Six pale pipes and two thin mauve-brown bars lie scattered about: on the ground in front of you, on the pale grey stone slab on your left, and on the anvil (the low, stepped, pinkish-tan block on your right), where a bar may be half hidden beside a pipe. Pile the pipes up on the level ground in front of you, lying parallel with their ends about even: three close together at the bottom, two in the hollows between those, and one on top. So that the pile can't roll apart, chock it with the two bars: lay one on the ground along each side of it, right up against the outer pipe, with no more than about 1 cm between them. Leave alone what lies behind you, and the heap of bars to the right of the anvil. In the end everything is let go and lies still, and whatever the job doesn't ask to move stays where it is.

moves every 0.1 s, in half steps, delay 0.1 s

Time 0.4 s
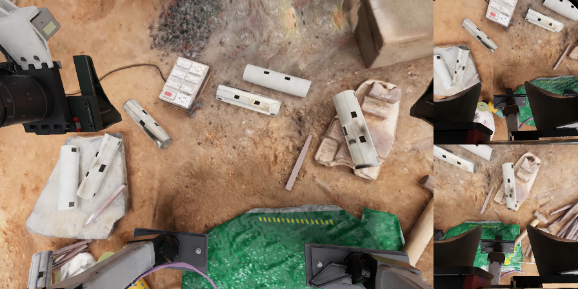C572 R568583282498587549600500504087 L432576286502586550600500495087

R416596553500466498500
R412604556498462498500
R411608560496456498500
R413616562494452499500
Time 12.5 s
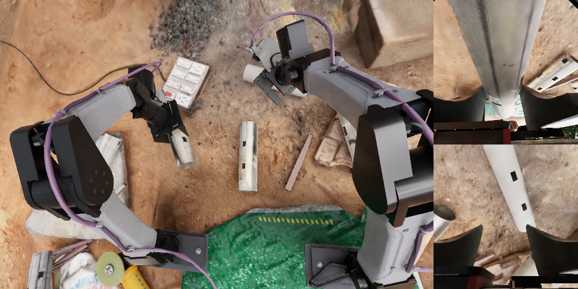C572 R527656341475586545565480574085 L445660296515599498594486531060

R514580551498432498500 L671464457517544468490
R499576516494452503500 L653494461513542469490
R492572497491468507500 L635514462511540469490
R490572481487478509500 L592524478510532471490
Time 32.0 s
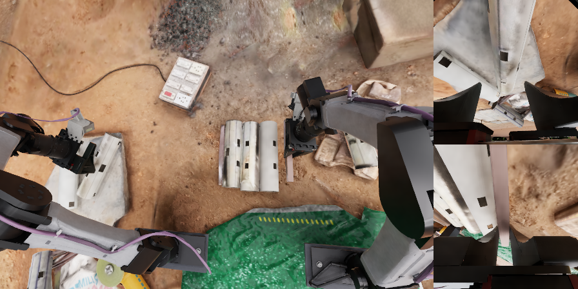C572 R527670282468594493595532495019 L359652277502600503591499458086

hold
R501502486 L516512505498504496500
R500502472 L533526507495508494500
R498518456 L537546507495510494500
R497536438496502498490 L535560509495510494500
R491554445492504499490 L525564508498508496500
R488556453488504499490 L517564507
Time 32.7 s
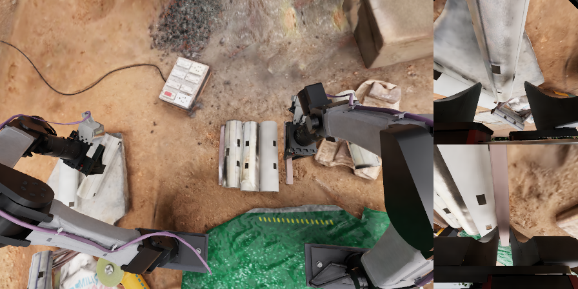C572 R526673278467594498594533496019 L363661277504600501589497455086

R483554469490504499490 L511554507
R481560468486504497490 L509544509
R480560458482504496490 L507526511500502500500
R480554458482502496490 L505510512502502502500
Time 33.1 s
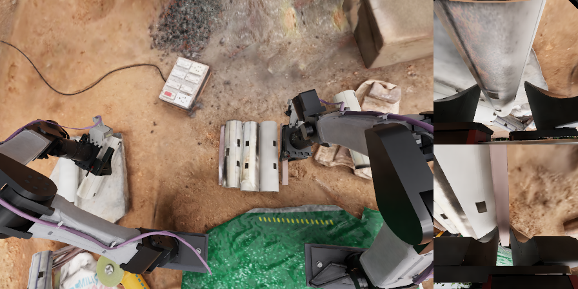C572 R524676279466594500594534496019 L363668277504600501589497455086

R487544465486502497490 L505502512502502502486
R489540469488502499490 L507500509502502500486
R489542469488502501490 L507498507500502500460
R491546467486502501490 L507498507500502500467
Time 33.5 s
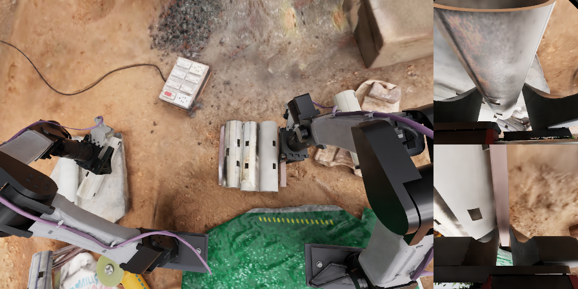C572 R523680279468595500595532496019 L362669277503600501589498455059

R499546460484502497490 L509498507500502500481
R504546453484500495490 L509498507500502500482
R506536457486500495514 L495460514505500506482
R509532461486500495507 L482420520509498513482
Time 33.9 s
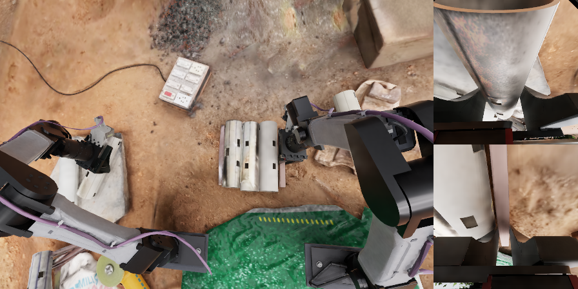C572 R523682279469595499595531495019 L362669277503600501589498454058

R510526459486500495505 L518402525509494513490
R508524459486500497500 L548386526511490515490
R515506461486500497500 L585378529514484517490
R521490462486500497500 L607382529514480517490
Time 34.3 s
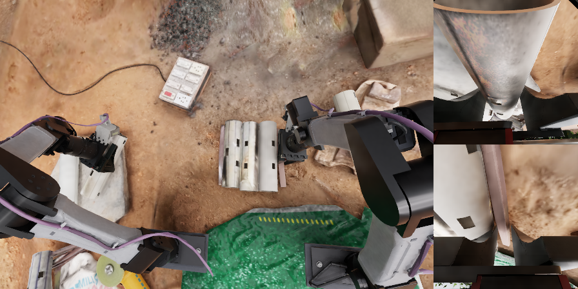C572 R523682278469595498595531495026 L374663278505600499588495454058

R529450467488498497500 L622404523513476515490
R534418479494498497500 L630422519513472511490
R544392498499494490500 L632436517511470511490
R547382514503490484500 L630442521513466511490
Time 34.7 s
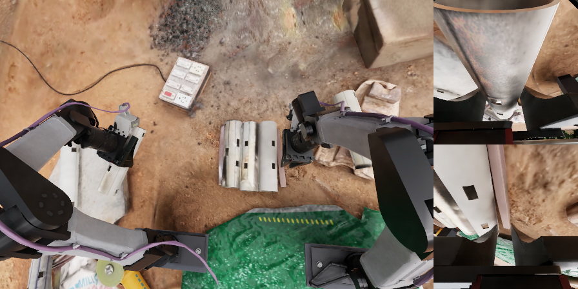C572 R526670275470595493595530493026 L397657280504600498590496456058

R579400533506484475520 L633446525515466511490
R610424545508482471520 L635448524515464509490
R641456552505482467524 L637450524515462507490
R655476553503482468513 L639450524515460507490
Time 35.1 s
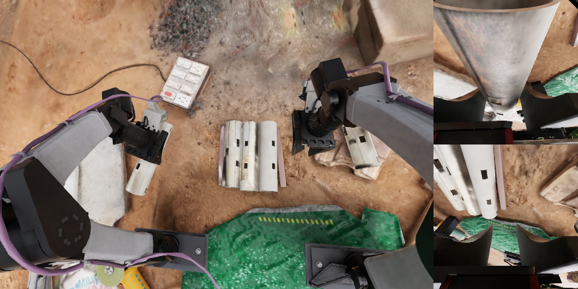C572 R536649281476597495597524498047 L423654280503600497593496462058

R659490554502480472518 L643452524514460505490
R661508550496480474512 L644450522512460503490
R648532541490480475521 L647450523512462501490
R637546534490480475515 L650452535516462501490
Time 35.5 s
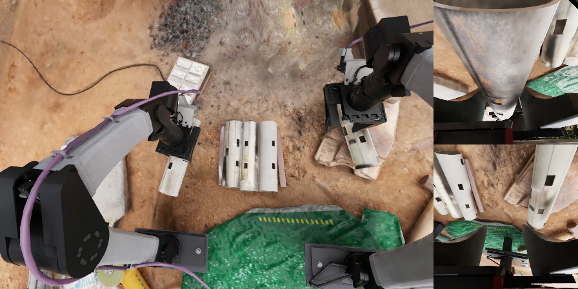C572 R559641293487599503599513503071 L448652279501600495596497470058

R598560520488480477512 L652464543516464499490
R569568504488482479500 L654478537510466499490
R539564491485488485500 L639496528506466499490
R525554486485492489500 L629506527506466499490
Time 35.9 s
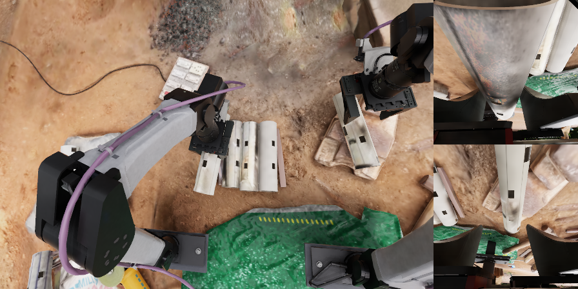C572 R573644300496600505599503511086 L477653280500600496598499479058

R518550478483496493500 L597508530508468499490
R516548479483498493500 L571506532508468499490
R514548479484498495500 L543492534510476497490
R514548479484500495500 L525478538514482497490
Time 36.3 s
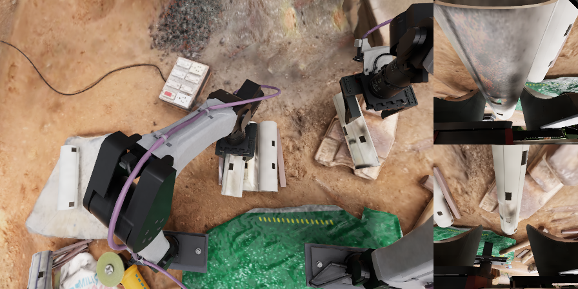C572 R573644300497600505599502513086 L488658278497600492599502488058

R512542481486500495500 L520468540516488495490
R509528483490500497500 L518466541515490493490
R505514488494500499500 L518466541515492493490
R501506494 L518466541513494493490
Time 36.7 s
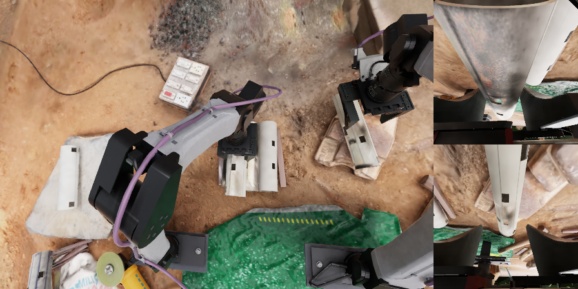C572 R575649298500600498599501513086 L489659279497600493600503492058

R500504496 L515470533511496493490
L508476519508496495490
L499484508
L499486506
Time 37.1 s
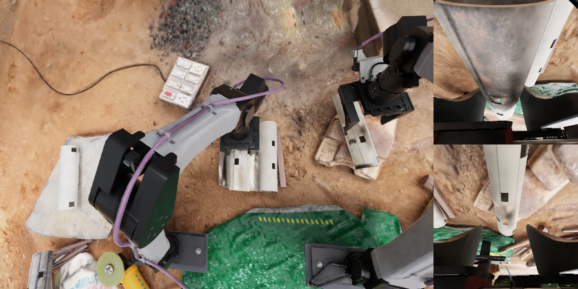C572 R575650297500600498599501513086 L491657282499600497600501494058

L498486504
L498488504
L500488504
L500490504
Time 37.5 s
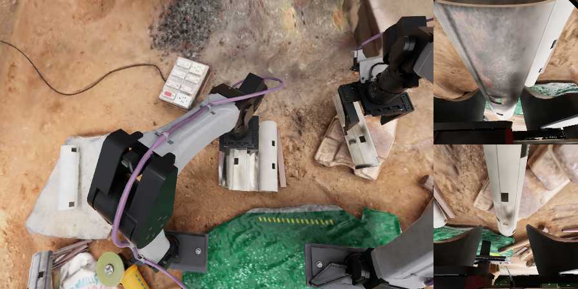C572 R575650297500600498599501513086 L491656283499600497600501495058

L500496502
hold
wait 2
R499528492494500501500 L497516492
R501558484490500503500 L493532487
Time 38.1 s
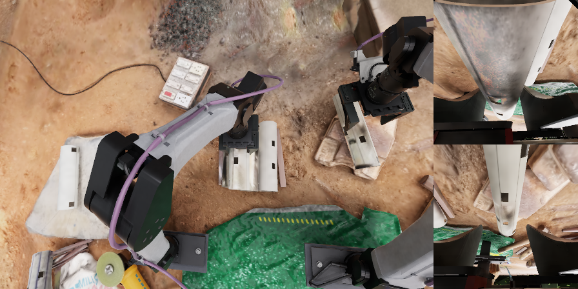C572 R575650297500600498599501513086 L491655283500600498600500495058

R500580482490500503500 L488552479
R503586484492500503500 L483566469494502505490
R504568496 L483568469492502505490
R502552500500498500500 L486570473492502505490
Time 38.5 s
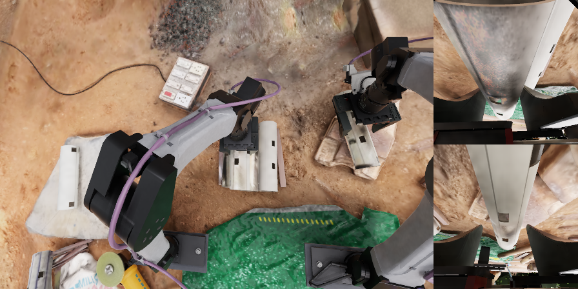C572 R576663295499600494599502512086 L491660283502600501600498495058

R503526510504498500500 L486566473491502507490
R503506514506498499500 L481566468487502509490
R501496514506498499487 L472574458483502514490
R501496510504498500486 L464580451479502518490
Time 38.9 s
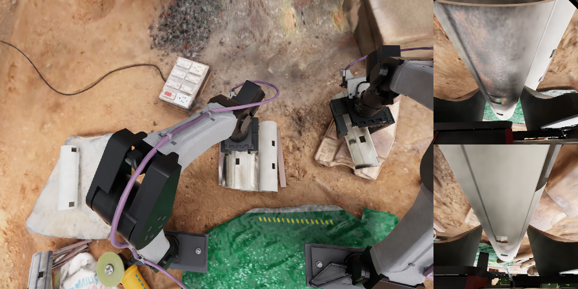C572 R576669296499600495599501513083 L491663284503600504600497495058

R501494506502500500460 L466568453481502518514
R501494506502500500466 L470554458483502514511
R499494506502500500481 L477540464487502511508
R499494506502500500482 L477538464487502511500
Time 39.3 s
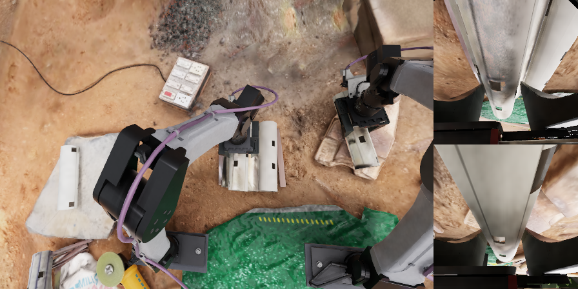C572 R576669297500600496599501513059 L490667283501600501600499495069

R493458517508500499482 L479520466487502511500
R486422527514500499490 L479502468487502509500
R443400519513504509490 L484456475491500509500
R403380514516510517490 L491418491495500506500
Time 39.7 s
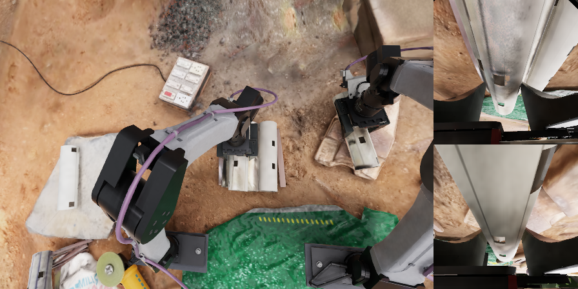C572 R575668293499600491599502512059 L488663279497600496600502495069

R355372521522514524490 L464396497498498504504
R325376517523516532490 L436398498501498506500
R311398492513518535490 L385434488499498508505
R309420474505520536490 L356468486497500510500
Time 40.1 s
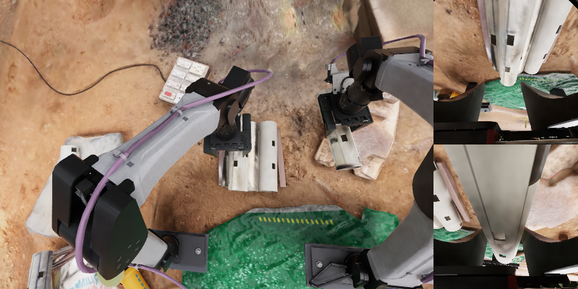C572 R553656294488599496599512510059 L480639280499600500600501500073

R312438466501522534490 L331504473491504513500
R313444468503524532490 L322530457483506516500
R321456473505524530490 L323540453483510514500
R331466477505522530490 L325540455483512512500
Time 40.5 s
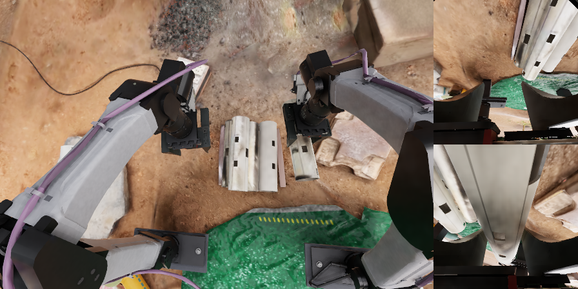C572 R526656287478597493597522504059 L453635280497600502600503508074

R370476479502520526490 L330538457483514510500
R402484484500518522490 L332540458485516507500
R439476493500516518490 L334542456484516505505
R460470501499512514490 L338542456482516504505
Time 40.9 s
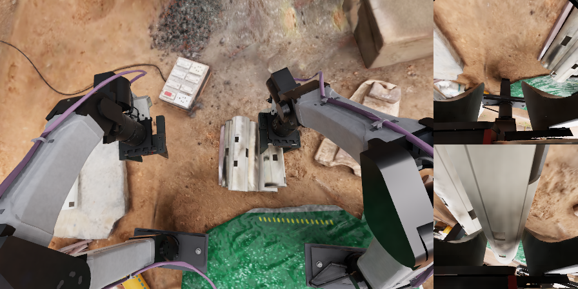C572 R513659283473596494596527498059 L427634277494600503599505512075

R468466503501506514490 L340542458482518504505
R470466503503504514490 L342542466484518501500
R470466503503502514490 L339546476486516499500
R470466503503502514490 L339548476484516497500
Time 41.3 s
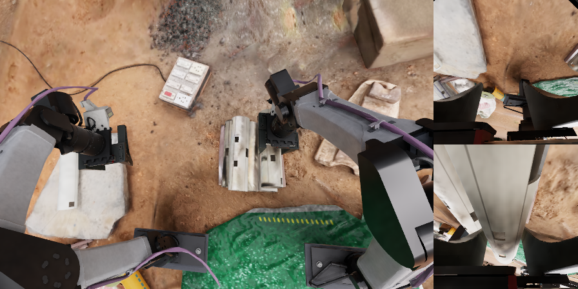C572 R512660283472596495596528494059 L399634273490599503599509514081

R472466504503500514490 L341552476486516495500
R476468506505500512490 L343554477486514495500
R483470510507500507490 L345558477487514493500
R491474511506500505490 L348562479487512491500
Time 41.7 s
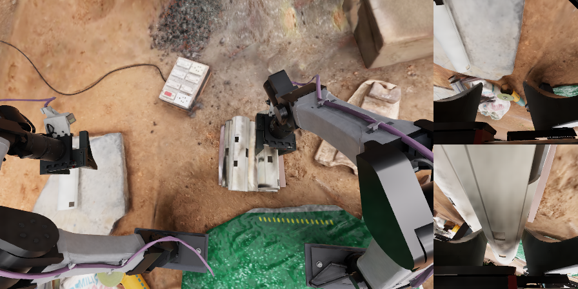C572 R509658282468595493595531493059 L370634271486599504598513515081

R495482510506500503490 L352576479489512489505
R499492508 L354590483489512491505
R501498508 L374610485491510489500
R501498506 L395624489493510489500
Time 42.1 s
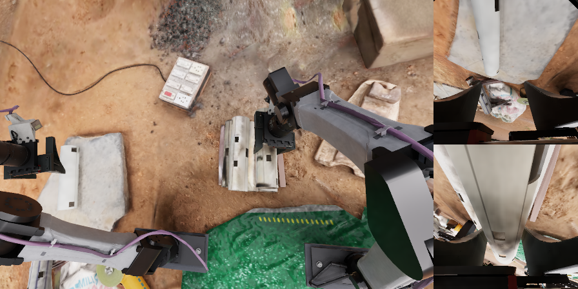C572 R508656283466594495594533494059 L341635268481598504597518516086

R501498506 L435622492493510487500
R501498506 L466614497495510484500
R501498506 L492596503495508484500
R501498506 L504586504495508484500
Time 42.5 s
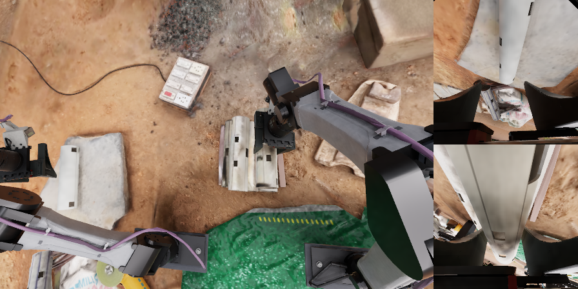C572 R508656283466594495594533494059 L327642267480598504597519515086

R501500506 L510582501495506484500
L512584501495506484500
L514584501495506484500
L514584499492504483500
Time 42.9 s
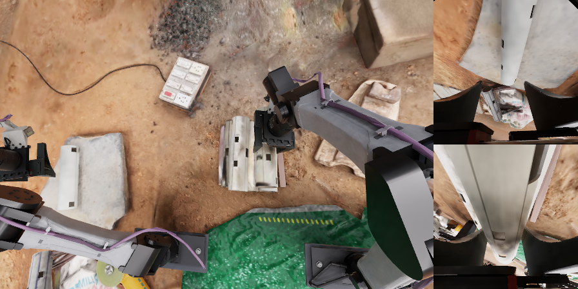C572 R508655283466594496594534494059 L326642268479598505597520514086

L520580494492504483500
L518566494493502485500
L514538497495502490500
L508518499
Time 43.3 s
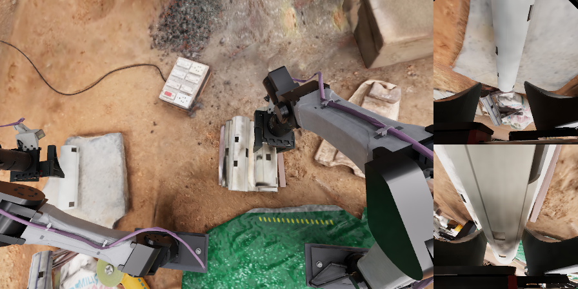C572 R508655283466594496594534494059 L327650267485599503598515512086

L506510499
L506506499
L506506499
L504504500
L504504500
L504504498
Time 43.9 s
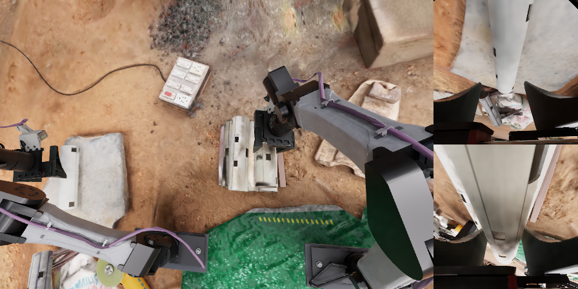C572 R508655283466594496594534494059 L328652267486599502598514512086

L500500500
hold
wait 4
R499508488 L509528493498502498500
R498514476498502498490 L521558488495506494500
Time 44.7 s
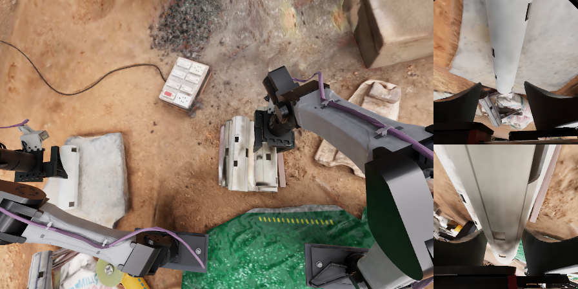C572 R508655284466594497594534494059 L328653267487599502598513512086

R495528466 L519578488495508492500
R494540450492504497490 L505578494498508496500
R490544451492504497490 L492568501500504502500
R488544459492504497490 L494558503
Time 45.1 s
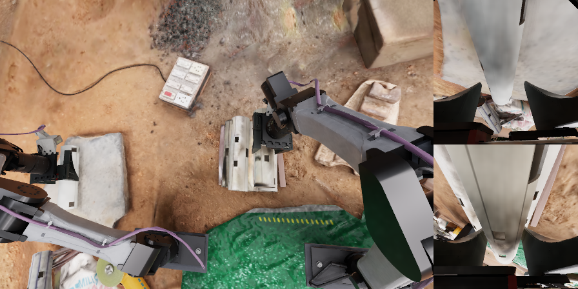C572 R506659283466594500594534495059 L330664266489599501599511509086

R493542466490504497490 L492532505500502502500
R497544468488504497490 L488510505502502504500
R501548466486504495490 L488498505503502506487
R503550462485504493490 L490496505502502504487
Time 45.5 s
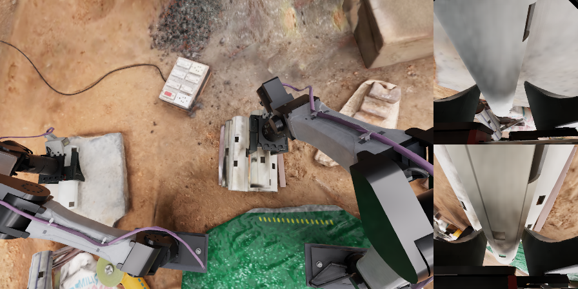C572 R504661284464593503593536496059 L329670266489599501599511508083

R518562450483502485490 L492496503502500504460
R533572445480502478490 L494496503502500504466
R536564449480502480514 L498496504502500502480
R532550453483502483507 L500498504502500500482
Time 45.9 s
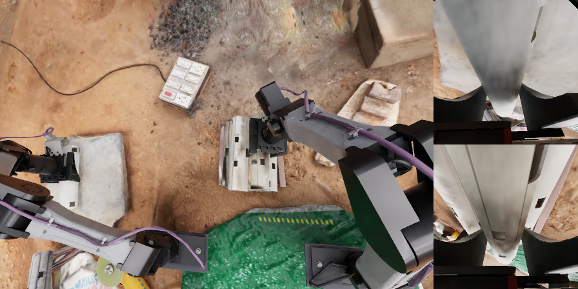C572 R505665282468595501594532495059 L328670266487599501599513508059

R525532460487502489500 L500496502502500500482
R529530459487502489500 L500496502502500500481
R535512461487500487500 L489448509503500510490
R541494462487500487500 L475402514506500520490
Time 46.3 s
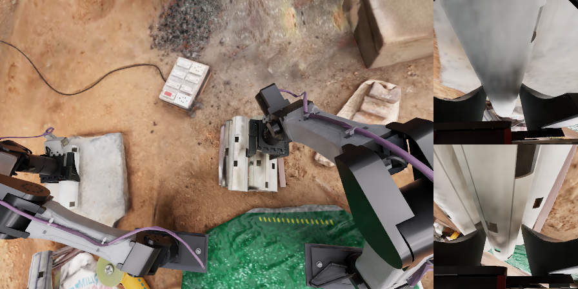C572 R505666281468595500594532494066 L328670266487599501599513508059

R549464464489500487500 L511384515506500518490
R556444473493500489500 L548368518506500518490
R580456473497500488463 L587358527506502518490
R598478467499498490463 L602356537510502521490
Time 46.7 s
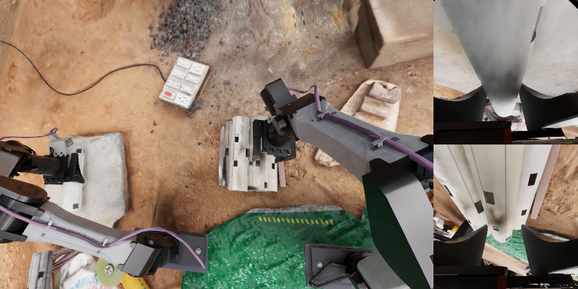C572 R509656278469595496595531492057 L338667265492600499599508506059

R606526451495498488460 L610368541510500523490
R608570430491496485470 L616386536512496521490
R588602430487494487480 L621406530510494517490
R571612438489494489500 L625418525507492515490
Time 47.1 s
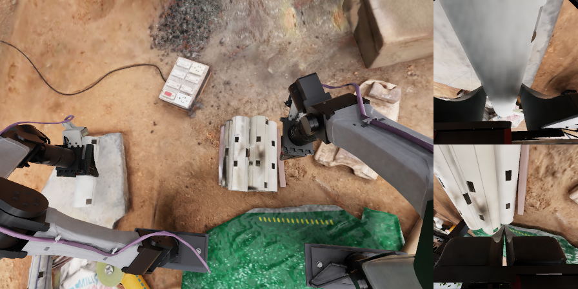C572 R521654277468595503594532493000 L362656269492600500600508501059

R555616445489496491500 L625424527509492515490
R549628438483496491500 L627428529509492515490
R540618432477498492500 L629430529511490513490
R532598435477498494500 L631432529511490513490
